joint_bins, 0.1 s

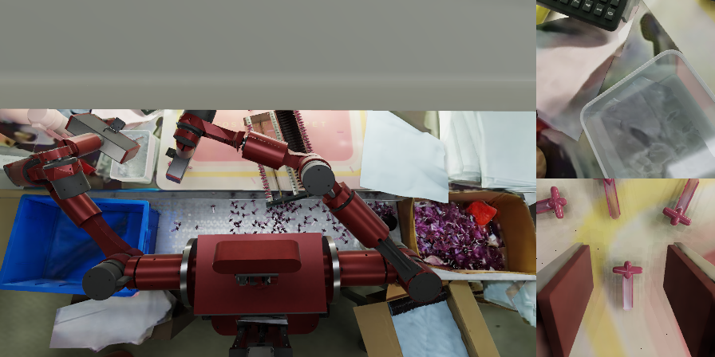R joints 29 134 -4 -26 120 78 2, 376 260 179, 12 32 -94, 94 -35 0, 36. L joints -18 51 -41 -121 -93 120 -40, 448 414 279, 58 -2 -81, -50 -80 -34, 92. Torso joints 386. Base. Camera 65 -20 1036, 28 -1 -96, -2 -100 0

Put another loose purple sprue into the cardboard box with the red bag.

126 129 127 128 127 127 128 100 128 128 128 128 128 128 128 254 128 128 128 128
